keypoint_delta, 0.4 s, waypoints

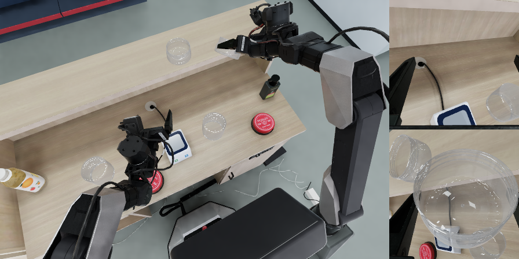R 116 517 525, -67 55 50, 73 59 34, 86. L -133 587 311, 4 19 98, 95 -30 2, 105. Camera 846, 0 91 41, 100 0 0

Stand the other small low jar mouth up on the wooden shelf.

R560521562565522570524434549 L402517456475614484463576434
